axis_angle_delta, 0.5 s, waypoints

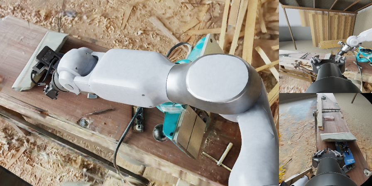R 604 202 50, 33 44 -83, 83 -55 4, 10. L 420 330 258, 93 -26 -25, -26 -96 0, 90. Camera 121 -26 941, 44 -4 -90, -10 -100 0

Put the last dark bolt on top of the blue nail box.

right position: 6.3 -3.1 1.5; rotation: -0.10 -0.53 0.84 21.0; gripper: 0.0
